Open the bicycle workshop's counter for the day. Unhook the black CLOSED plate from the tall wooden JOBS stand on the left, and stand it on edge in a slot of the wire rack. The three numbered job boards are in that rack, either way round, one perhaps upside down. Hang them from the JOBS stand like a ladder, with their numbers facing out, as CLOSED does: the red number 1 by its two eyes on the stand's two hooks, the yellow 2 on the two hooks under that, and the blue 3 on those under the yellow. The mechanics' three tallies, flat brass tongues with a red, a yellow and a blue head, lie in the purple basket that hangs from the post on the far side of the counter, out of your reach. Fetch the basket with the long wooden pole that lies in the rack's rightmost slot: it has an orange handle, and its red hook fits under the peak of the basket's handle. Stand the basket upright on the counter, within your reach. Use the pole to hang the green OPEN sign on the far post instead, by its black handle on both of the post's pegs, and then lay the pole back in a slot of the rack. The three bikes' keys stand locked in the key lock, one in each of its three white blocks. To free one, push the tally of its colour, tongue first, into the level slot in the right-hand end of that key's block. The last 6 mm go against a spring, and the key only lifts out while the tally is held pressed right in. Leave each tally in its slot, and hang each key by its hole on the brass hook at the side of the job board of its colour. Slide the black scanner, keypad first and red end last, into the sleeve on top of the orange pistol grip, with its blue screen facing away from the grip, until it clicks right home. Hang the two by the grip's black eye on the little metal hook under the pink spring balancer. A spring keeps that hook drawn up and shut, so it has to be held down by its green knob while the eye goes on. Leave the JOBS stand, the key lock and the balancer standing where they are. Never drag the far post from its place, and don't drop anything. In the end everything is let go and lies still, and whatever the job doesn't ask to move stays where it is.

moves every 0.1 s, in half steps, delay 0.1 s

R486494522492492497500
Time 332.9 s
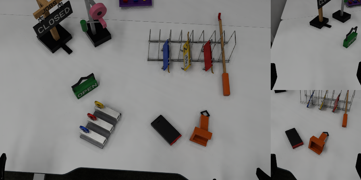C566 R558679271484554582598498521100 L411672285505543590599511490100

R473486545483484492500
R461484565481480490494
R456478573483478490494
R454486575485478492494
R454494575485480492500
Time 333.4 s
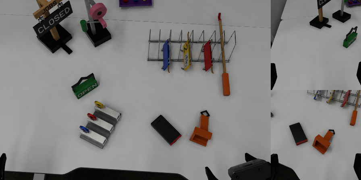C566 R552679280480566572595496531094 L411672285505543590599511490100

R454504573485480492500
R454508573485482492500
R455514571487482493500
R455520569487484495500
R457528567489484493494
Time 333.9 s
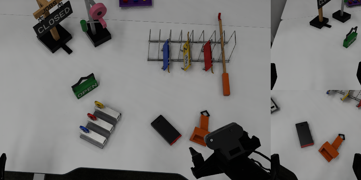C566 R544682294476577559590495543092 L411672285505543590599511490100

R457532565489486493494
R459536563489486495494
R458540561489486495500
R460546557489486495500
R459550553489488495500
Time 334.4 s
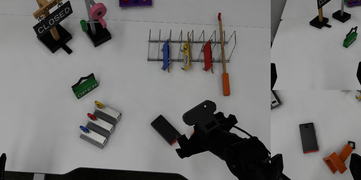C566 R536692305475585547585496552084 L411672285505543590599511490100

R461554549489488495500
R461556547491488495500
R464560542491490495495
R466562540491490495495
R468564536491490495495
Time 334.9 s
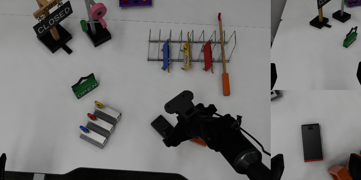C566 R530706313476590536581498558081 L411672285505543590599511490100

R467566534491490495500
R477542525496492496500
R480540522498494496500
R482538520498494496500
R480542518496494496500
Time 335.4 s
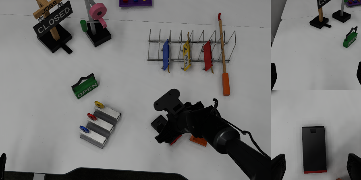C566 R526718316478593528578499562077 L411672285505543590599511490100

R485528514
R487522513
R487520513500496500500
R487520511
R489518511500496500500
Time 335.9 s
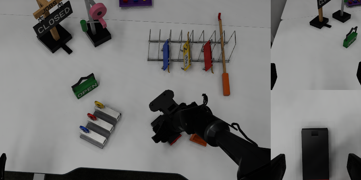C566 R524724318480595525577500564077 L411672285505543590599511490100

R489516509500496500500
R489516509
R489516509500496498500
R489514511
R493508509
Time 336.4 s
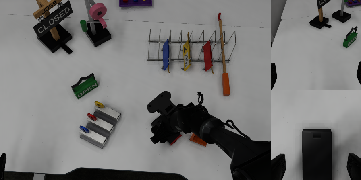C566 R523728318480595523576500566077 L411672285505543590599511490100

R495502509
R495500509
R495500509
R495498509
R497498506
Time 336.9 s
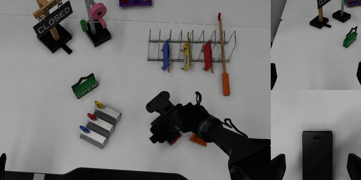C566 R522729318480595523575500566077 L411672285505543590599511490100

R498498504
hold
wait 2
R495524507498500500495 L515488523502510504500
R490546515498500500495 L527474545507520507500
R486560518500500500491 L543466562509530509500
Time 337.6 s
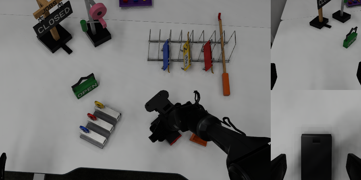C566 R522731320480595523575500566074 L412671286506542590599512488100

R486560516500502502493 L552464569511534509500
R489538511 L558470568511532509494
R493516507 L560472566511532507494
R496502504 L563476564511530507495
L567480561511530505500
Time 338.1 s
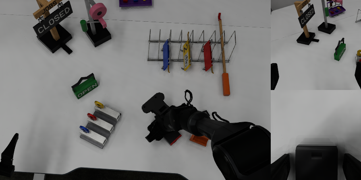C566 R520740322480595522575500566066 L421665298523537590593520468095

R498498500500500500460 L567484561513528509500
R500498500500500500460 L573488556513530507500
R500500500500500500460 L576490552513528505500
R500500500500500500460 L578494548513528505500
R500500500500502500460 L579498544513526505494
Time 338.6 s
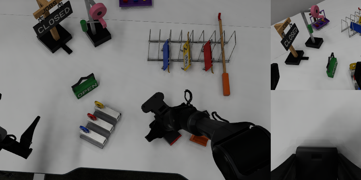C566 R520739322480595523575500566048 L435662310538532587583529453094

R500500500500500500460 L581500541515526504494
R502470500498504502490 L574502534515524504495
R502440500496508504490 L570504529515520504500
R504422500495510507490 L559506522513518505500
R500426502489516513490 L564510519513518505500
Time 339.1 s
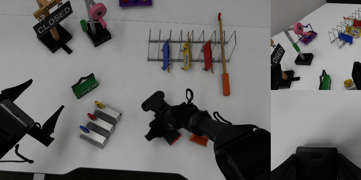C566 R519735322479595522576502565048 L449662317551526582574536442087

R500440502482524520490 L574514518515520504500
R498452500477532527490 L582518515517522506495
R496456498475534529490 L586520511517522506495
R494456499477532529490 L583524507517522504495
R494456501477532529490 L581526503517520504500
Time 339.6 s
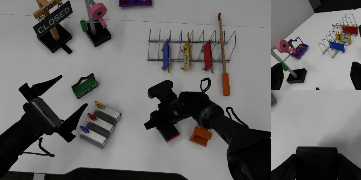C566 R519725323469594514585520548048 L465666320562521576562545436083

R494456501477532529490 L580530495516520502500
R494454501475534531490 L581530489519520504500
R492454501475534531490 L579534483519520504500
R492454499475534531490 L574536480519518504500
R492454499475534531490 L570538474521518504494
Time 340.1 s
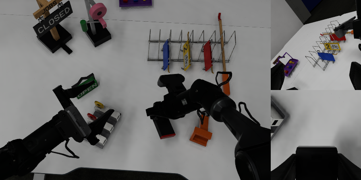C566 R518719324455589509588542523048 L481673319572517567550556433081

R492452499475534531490 L567540471520518502494
R490452501475534531490 L563542465520516502495
R490450501475534531490 L560542459520516502500
R490450501477534531490 L555544454523516504500
R490452501479532528490 L547542455521514504500
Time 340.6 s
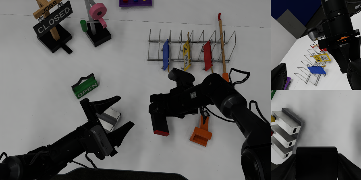C566 R516713324441581507580559494048 L495682312580510559538566436075

R494462499484522522490 L531530466516510500500
R494462497483522524490 L514516482508504499500
R493460495479526526490 L504506496
R491456495475532531490
R491456493473532531490 L500504500
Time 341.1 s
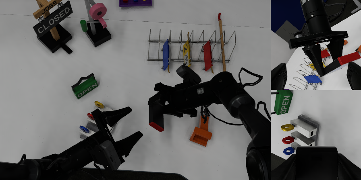C566 R515706326431572511567568472048 L500686307584506555534572440075

R491458493475530531490 L500504500
R493462493479526526490 L500504500
R495466492481522524490
R495474490488514517490
R495476490488514517490
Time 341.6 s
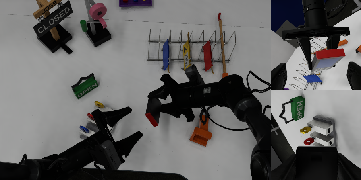C566 R514701327424563516549572451048 L500686307583506555534572440075

R495474490488514517490
R497472492486516520490
R497472492486516518490
R497478490489510513490
R497482488493504511490
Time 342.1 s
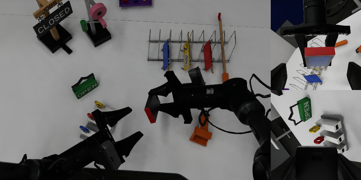C566 R514698327421558520537572441048 L500686307583506555534572440075

R497486488497500508490
R499488488497500506490
R499490488
R499490488
R497492492
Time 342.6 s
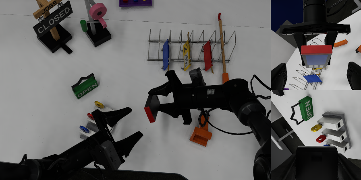C566 R514697327420556520535571439048 L500686307583506555534572440075

R497494494
R500496498
hold
hold
hold
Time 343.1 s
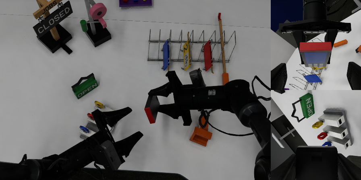C566 R513696326419555520534572439048 L500686307583506555534572440075

hold
L517500512
L533498525500502498500
L546496533500502498494
L550494535500502496494
L550496531500502498493
L550498531
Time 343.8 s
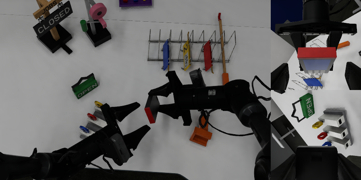C566 R513696326419555520534572439048 L506687312583506555535571439069

L535496522
L519496512
L509496507
L507496505
L507494505500502500460
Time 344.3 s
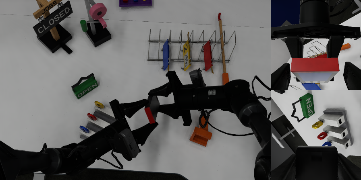C566 R513696326419555520534572439048 L511688314583506555535571439066

L507494505500502500460
L504494504500502498460
L502496502500500500460
L502498500500500500460
L502498500500500500460
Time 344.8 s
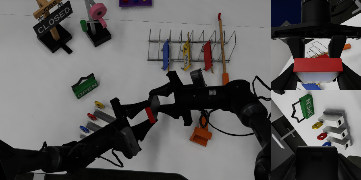C566 R514696326419555520533571438048 L511687315584506554534571439048

R498500500502500500519
R498500500502500500519
R498500500502500500516
L500494500
L500494500
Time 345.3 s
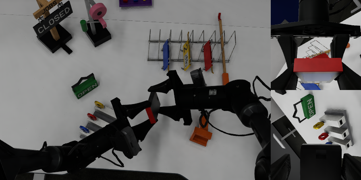C566 R514696326419555521533572439065 L512688315584508554534571438048

L500494500
L500494500
R524488495 L500494500
R545474489 L500494500
R557480486499496492500 L500494500
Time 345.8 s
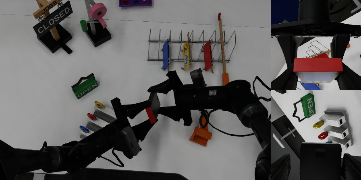C566 R515695326419555521533572440065 L512688315584507554534571438048

R557496486496492484500 L500496500
R557522490497484472500
R562536495498480464500
R566546497499478458500
R566554497497478456500
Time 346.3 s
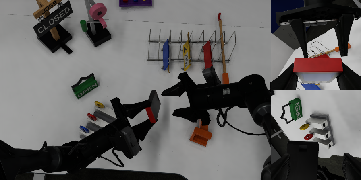C566 R525696323426566514549567444065 L512687315584507554534571439048

R566558497495478454496 L515508474499510508490
R566558497495478454500 L529518449498518518490
R548542501497486468500 L527518453498518518490
R548542501499484468500 L532522446499522526490
R555546504500484464500 L536524446501526532490
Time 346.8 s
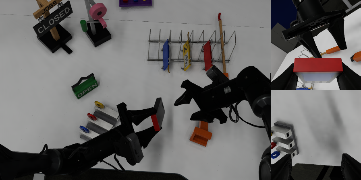C566 R536705321445584503573549452062 L515689309587512548525572436048

R565552505499480456494 L541522447504528540490
R569556507501480454494 L537520454509528545490
R549538509501486468500 L521516472508520533490
R545536509501488470500 L510514485509516531490
R543534509501488472500 L506514495509512529490
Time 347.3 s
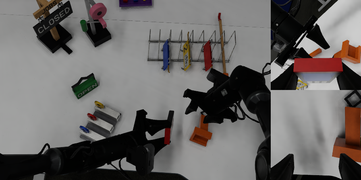C566 R546714320467594496588530463056 L522691301589531534498577436048

R543534509503488470500 L504512502511510531490
R533526510504492477500 L500508504509506523490
R529522509502494482495 L497508506508504519490
R527522505500496484495 L495508509508504517490
R526524503498496484500 L495506509508504517490
